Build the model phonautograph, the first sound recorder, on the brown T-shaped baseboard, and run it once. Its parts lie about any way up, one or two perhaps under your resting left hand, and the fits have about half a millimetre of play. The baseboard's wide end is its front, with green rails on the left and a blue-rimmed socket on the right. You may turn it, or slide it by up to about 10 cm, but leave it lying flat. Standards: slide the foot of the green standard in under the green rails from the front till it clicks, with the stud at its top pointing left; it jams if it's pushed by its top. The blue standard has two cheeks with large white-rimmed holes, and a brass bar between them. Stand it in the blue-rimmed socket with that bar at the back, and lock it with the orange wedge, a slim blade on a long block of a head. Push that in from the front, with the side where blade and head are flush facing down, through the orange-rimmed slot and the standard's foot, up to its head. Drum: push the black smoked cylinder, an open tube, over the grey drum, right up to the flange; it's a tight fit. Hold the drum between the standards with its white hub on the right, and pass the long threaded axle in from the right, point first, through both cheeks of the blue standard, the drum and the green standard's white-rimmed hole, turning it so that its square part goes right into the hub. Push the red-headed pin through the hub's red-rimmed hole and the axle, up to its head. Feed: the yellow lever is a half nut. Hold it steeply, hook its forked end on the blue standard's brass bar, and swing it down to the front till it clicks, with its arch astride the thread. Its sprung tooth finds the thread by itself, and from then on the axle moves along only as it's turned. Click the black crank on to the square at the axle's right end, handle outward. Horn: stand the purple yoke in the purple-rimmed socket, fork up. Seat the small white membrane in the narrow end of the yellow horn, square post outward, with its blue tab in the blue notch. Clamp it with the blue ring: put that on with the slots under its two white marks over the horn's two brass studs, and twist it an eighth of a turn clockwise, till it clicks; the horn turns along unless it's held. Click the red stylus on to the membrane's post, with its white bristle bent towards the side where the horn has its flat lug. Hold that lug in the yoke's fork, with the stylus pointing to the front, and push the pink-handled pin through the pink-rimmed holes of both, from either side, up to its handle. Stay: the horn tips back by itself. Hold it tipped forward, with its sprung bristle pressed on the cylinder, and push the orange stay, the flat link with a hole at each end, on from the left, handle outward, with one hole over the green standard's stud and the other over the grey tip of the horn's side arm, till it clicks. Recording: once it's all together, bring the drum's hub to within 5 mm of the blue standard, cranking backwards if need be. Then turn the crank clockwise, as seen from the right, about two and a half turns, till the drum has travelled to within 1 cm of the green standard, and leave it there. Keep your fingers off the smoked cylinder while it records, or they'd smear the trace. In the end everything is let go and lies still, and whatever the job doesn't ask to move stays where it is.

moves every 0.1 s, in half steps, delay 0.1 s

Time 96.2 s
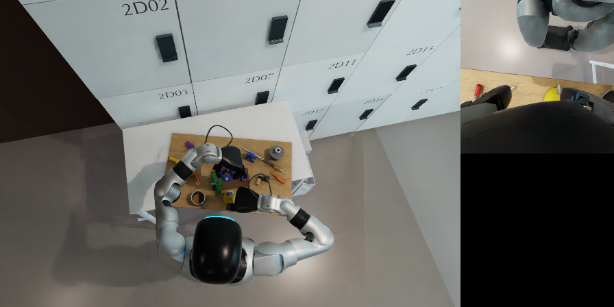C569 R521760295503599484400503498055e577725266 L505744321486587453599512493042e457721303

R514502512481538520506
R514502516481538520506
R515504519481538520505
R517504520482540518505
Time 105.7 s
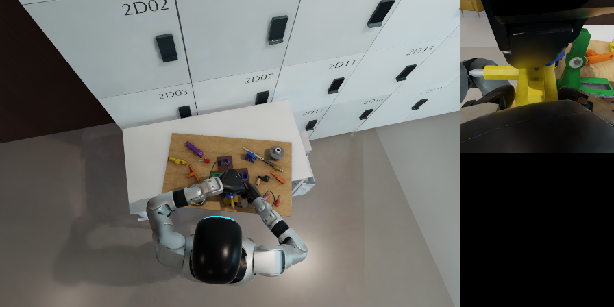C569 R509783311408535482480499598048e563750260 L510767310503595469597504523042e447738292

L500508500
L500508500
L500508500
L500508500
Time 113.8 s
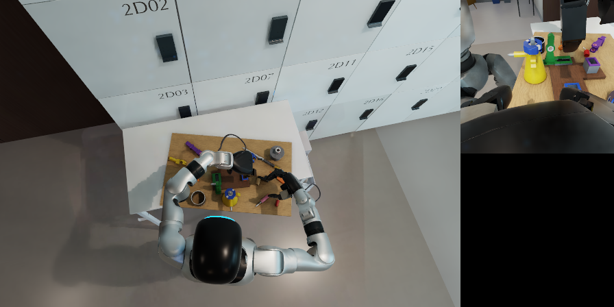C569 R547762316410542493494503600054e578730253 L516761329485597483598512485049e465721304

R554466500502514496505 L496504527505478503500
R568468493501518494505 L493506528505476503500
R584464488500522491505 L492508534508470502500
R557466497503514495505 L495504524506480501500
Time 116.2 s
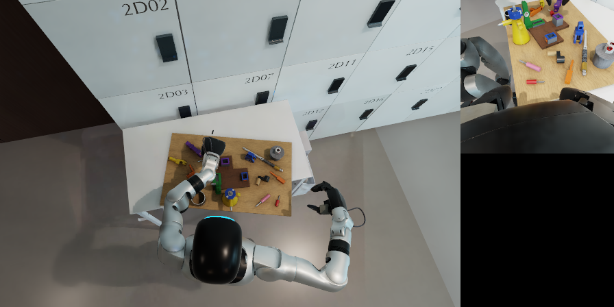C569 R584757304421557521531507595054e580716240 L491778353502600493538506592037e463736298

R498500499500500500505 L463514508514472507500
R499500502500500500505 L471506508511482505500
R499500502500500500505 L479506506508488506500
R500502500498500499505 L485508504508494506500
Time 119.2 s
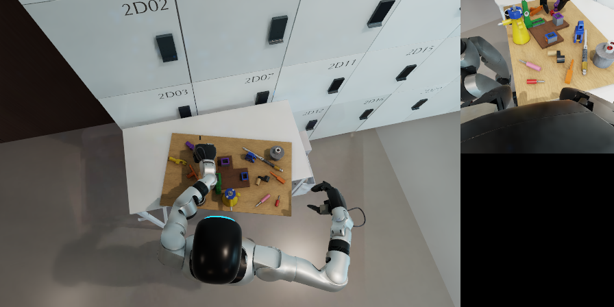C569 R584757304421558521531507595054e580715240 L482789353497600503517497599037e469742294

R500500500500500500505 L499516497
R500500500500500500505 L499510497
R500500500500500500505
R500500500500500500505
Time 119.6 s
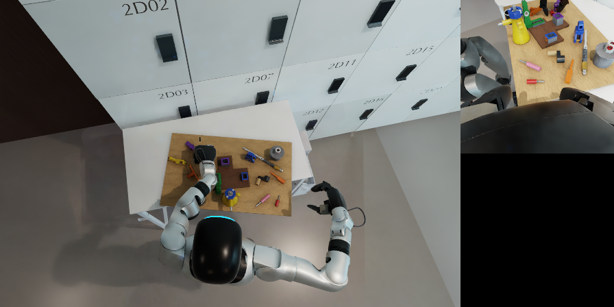C569 R584757304421558521531507595054e580715240 L482792353498600503516498599037e471742294

R500500500500500500505
R500500500500500500505
R500500500500500500505
R500500500500500500505
R500500500500500500505 L501502498498500499465
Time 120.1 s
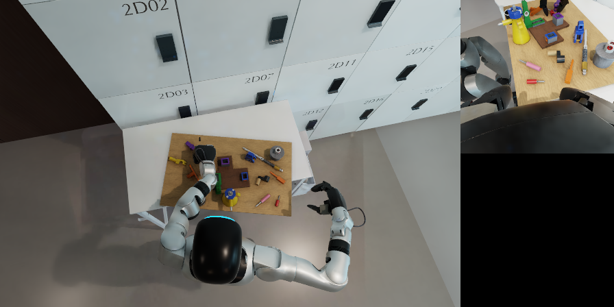C569 R584757304421558521531507595054e580715240 L482792353498600502516498599037e471742294

R500500500500500500505 L501502498497500501465
R500500500500500500505 L501502498499500502472
R500500500500500500505 L500500500499500502487
R500500500500500500505 L500500500500500500488
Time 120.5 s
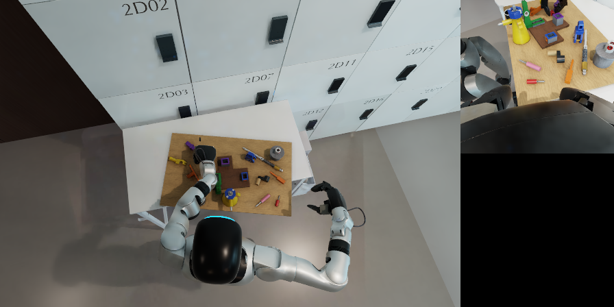C569 R584757304421558521531507595054e580715240 L482792353498600501516499599016e471742294

R500500500500500500505 L500500500500500500488
R500500500500500500505
R500500500500500500505
R500500500500500500505
R500500500500500500505
R470498507509490500505 L500482500
R442496514519480498505 L500464500
R439494515519480498505 L502462501
R435494515521478497505 L508466488499506493490
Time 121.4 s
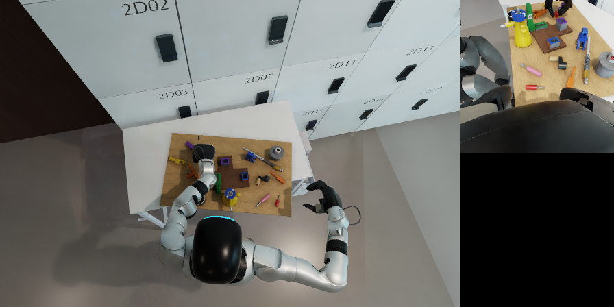C569 R578756306420557520525502597054e580716240 L481788353498600501515499599016e468741295

R429494517521476497505 L508470479496508485490
R438496514519478498505 L511474481496510485490
R436498513519478498500 L521468475495514478490
R429498514521476497500 L513460469491514473490
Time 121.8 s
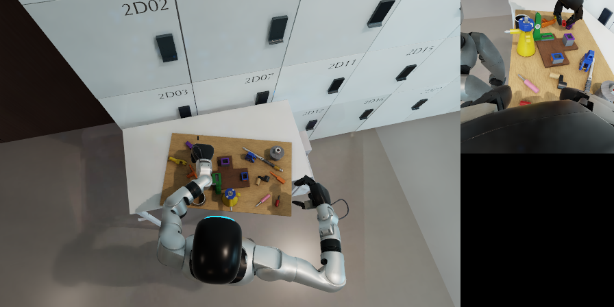C569 R568755309419556516512489599054e580719240 L482784350505600498520501598016e460741294

R437498511519478498500 L508462475493510474490
R435498510519476498494 L516458472492512471490
R429500512521476499494 L516454468492514467490
R437500511519478498500 L511458472492514471490
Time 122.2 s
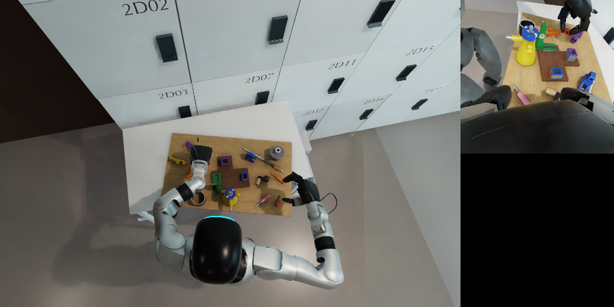C569 R557754312418555513499477597054e580723242 L482778345517598492527503596016e451741293

R435500510519478498489 L511454472493514470490
R428500511521474497490 L515448469490516466490
R436500509518478500492 L508454475492510471490
R434500508517476497488 L511452472493512470490
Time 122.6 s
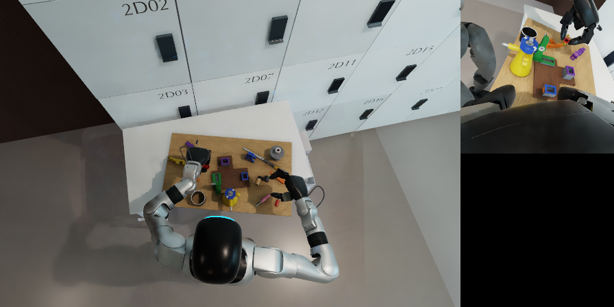C569 R546753315417555509487464592046e579728246 L484772339532593483536505593016e444740290

R426500510520474496490 L509448469492514467490
R433498510519478498493 L505454476494512471490
R434500508519478498500 L511450474493512470490
R426498510521474497500 L508446470492512467490
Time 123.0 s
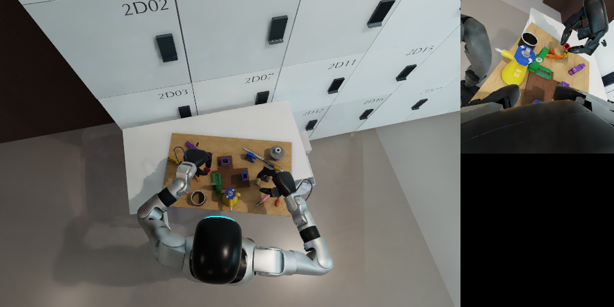C569 R535752318417555505475454585037e577734251 L485766334544586475544504590016e439739287

R433496510519476498500 L503452475493510472490
R434500508519476498500 L502454477495510473490
R427500509521474497500 L505452476493512472490
R436498509519478498500 L502460479496510476490
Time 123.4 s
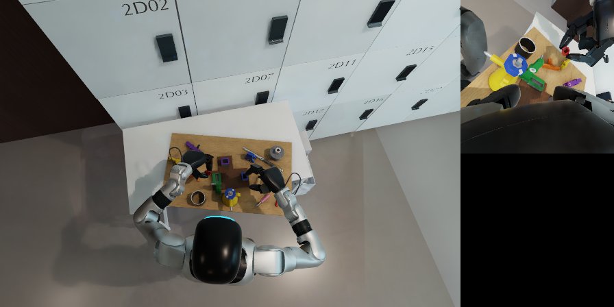C569 R524751320417556501464445575037e574739257 L486759329554577466550502586016e437739284

R434500508520476496500 L500472491499504484490
R426498510521474497500 L498484499502500492490
R435496510519476498500 L496488503
R438500508517478497500 L496490503
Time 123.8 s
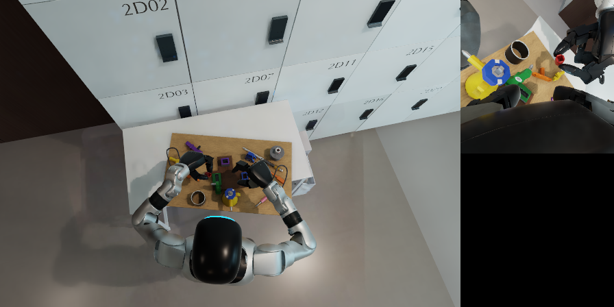C569 R513750323418557497454436562037e568743265 L487756326558572463553500585016e435739283

R439498506519478498500 L496490503
R435494506521476499500 L496490503
R455496500514482498500 L496494503
R462498499510486498500 L497496501
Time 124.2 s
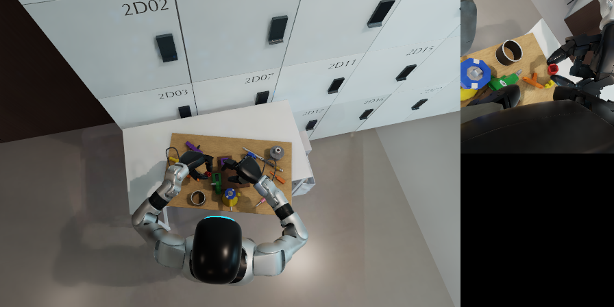C569 R504750326419559495447431550037e563744272 L487755327559572464553499585016e435739283

R462496499509486500500
R462492501511486501500
R468494498509488500500
R472494498508488502500
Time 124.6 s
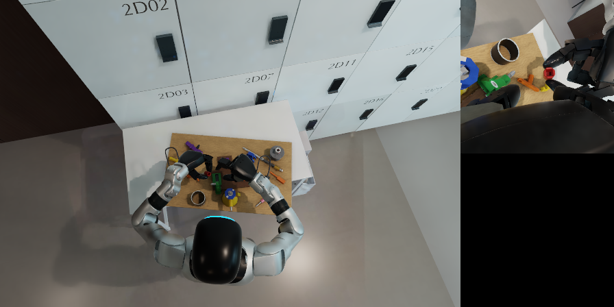C569 R499750327420560493443430544037e560744275 L486755327560572464553499585016e435739283

R472492498508488502500
R470492497508488502500
R471492495508490502500
R473490496506490501500
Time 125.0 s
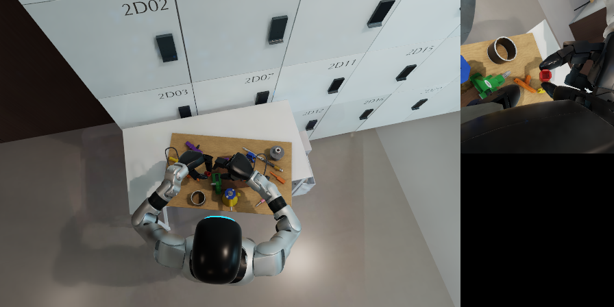C569 R497751328421560492442429539037e558744278 L486755327560572464553499585016e435739283

R480490495506492501500
R485492495504492502500
R486492493504494502500
R486492493504494502500
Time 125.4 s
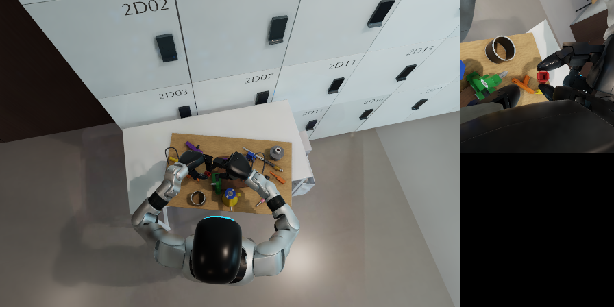C569 R495751328421561492441428537037e557744279 L486755327560572464553499585016e435739283

R486490493504494502500
R487490491503494504500
R490492493
R494494495
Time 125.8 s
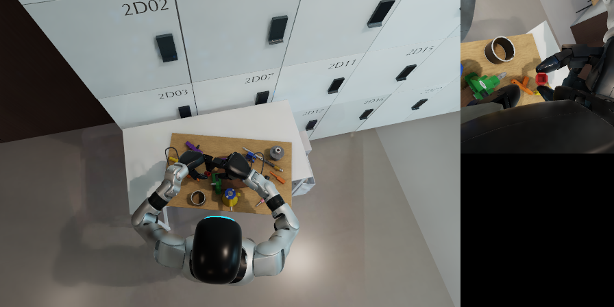C569 R494750327421561491440428536037e557744279 L486755327560572464553499585016e435739283

R496496498
R498496499
hold
hold
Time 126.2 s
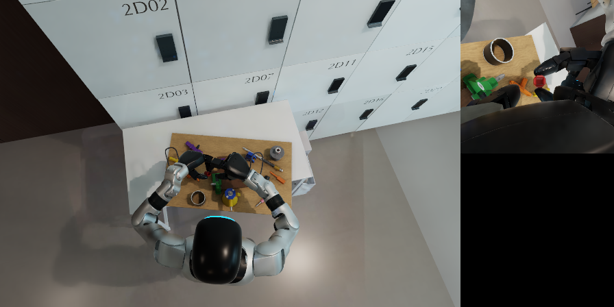C569 R494750327421561491440427534037e557744279 L486755327560572464553499585016e435739283

hold
R491506500498500499500
R482512500
R479516501498500495500
R483518503499502493500
R486518502499502493500
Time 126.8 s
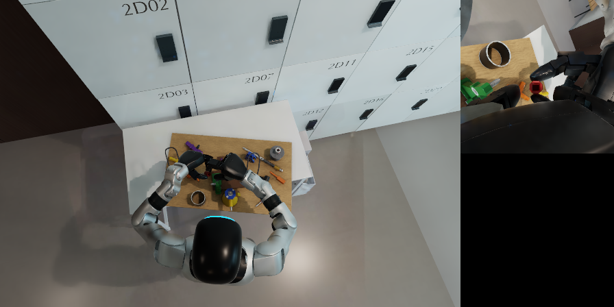C569 R491750327421560489441427535037e555744280 L486755327560572464553499585016e435739283

R493514501
R495514502
R492514503
R488516501501502494500
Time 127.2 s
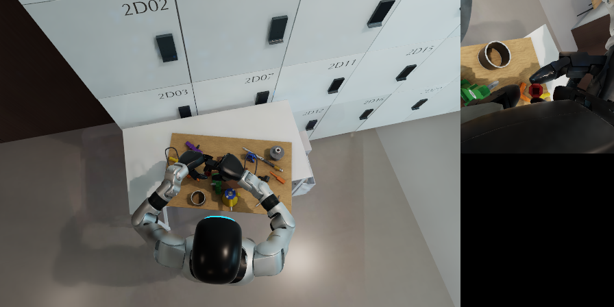C569 R489752326422561489440429535037e554745280 L486755327560572464553499585016e435739283

R490514502
R495510502
R497506501
R499504502
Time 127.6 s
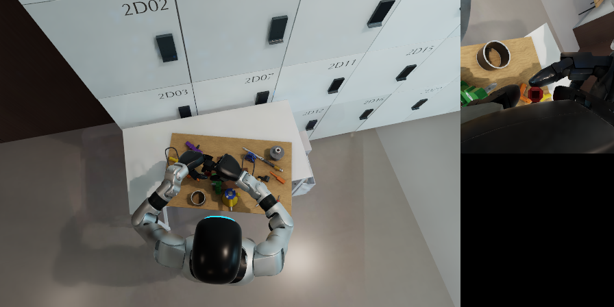C569 R487753326422562489439429536037e552745280 L486755327560572464553499585016e435739283

R501504503
R501504503
R502504501
hold
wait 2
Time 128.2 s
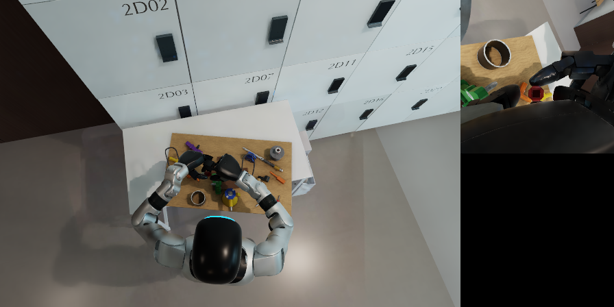C569 R487754327423563490438430535037e552745281 L486755327560572464553499585016e435739283

R500502500500500500465
R500502500500500500465
R500502500500500500475
R500498500499500502488
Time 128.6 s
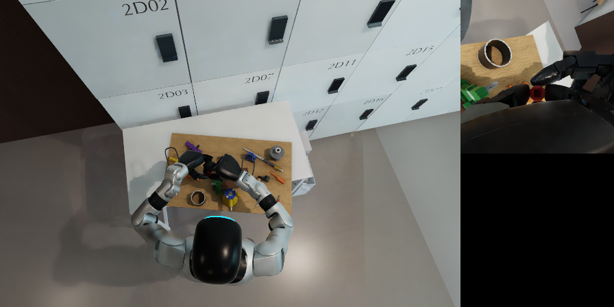C569 R487754327423563490438430535015e552745281 L486755327560572464552499585016e435739283

R500498500499500502488
R500500500500500500488
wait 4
L500500500500500500518
L500502500500500500518
L500500500500500500514
L500500500500500500510
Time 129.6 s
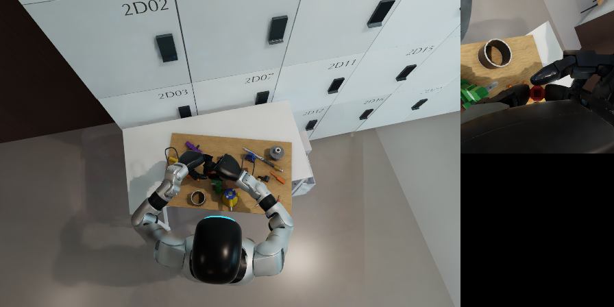C569 R487754327423563490438430535015e552745281 L486755327560572464552499585020e435739283

L500500500500500500508
L500500500500500500507
L500500500500500500506
L500500500500500500505
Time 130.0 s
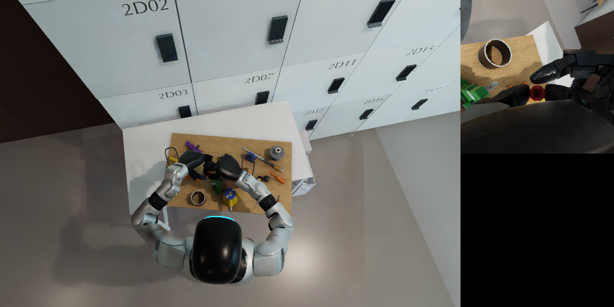C569 R487754327423563490438430535015e552745280 L486755327560572464552499585024e435738283

L500500500500500500505
L500500500500500500505
L500500500500500500505
L500500500500500500505
R509494500487498509490 L488486507500500500505
R518490500475498519490 L474470516500500500505
R525486499467498526490 L467448535506502501505
R527488500467498526490 L470438548513504500505
R522490500474498521490 L479446543513504500505
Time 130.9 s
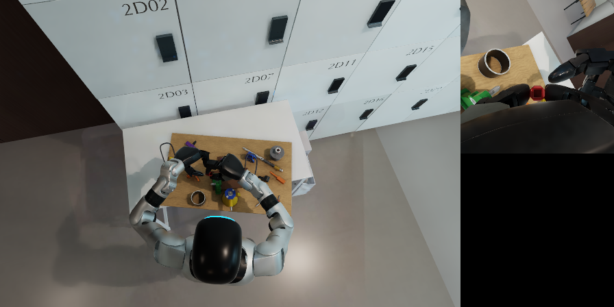C569 R489753326418554481444430544015e553746280 L483749330559573465554497584024e434736284

R521490502475498519490 L488452548520506496505
R522490500472498520490 L495448555527508491505
R521490502475498519490 L498452555526508488505
R524488501472498520490 L500454554529510485506
